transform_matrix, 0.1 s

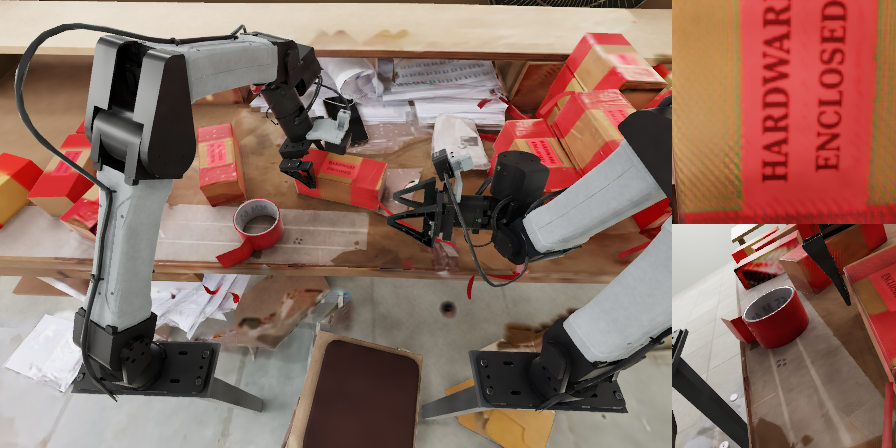R 256 -92 104, 16 98 -14, 87 -21 -44, 97. L 397 58 57, -11 -36 -93, -96 29 0, 97. Camera -82 1 553, 56 3 -83, 3 -100 -1
right matrix: 0.463 0.871 0.165 0.256 0.050 -0.211 0.976 -0.092 0.885 -0.444 -0.142 0.104; gripper: 0.097
left matrix: -0.269 -0.957 -0.106 0.397 -0.888 0.289 -0.359 0.058 0.374 -0.003 -0.928 0.057; gripper: 0.097

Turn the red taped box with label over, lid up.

right matrix: 0.465 0.870 0.164 0.256 0.051 -0.211 0.976 -0.092 0.884 -0.445 -0.142 0.104; gripper: 0.098
left matrix: -0.268 -0.955 -0.126 0.393 -0.888 0.295 -0.353 0.058 0.374 0.017 -0.927 0.048; gripper: 0.058
